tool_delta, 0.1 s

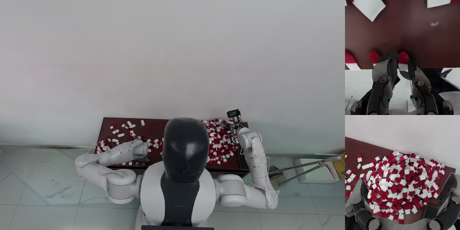R 394 1088 633, -21 57 79, 96 -3 27, 120. L -174 1389 466, 0 100 0, 100 0 -4, 15. Camera 1403, 2 85 53, 100 -3 0

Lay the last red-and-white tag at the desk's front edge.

L500500502500500499485
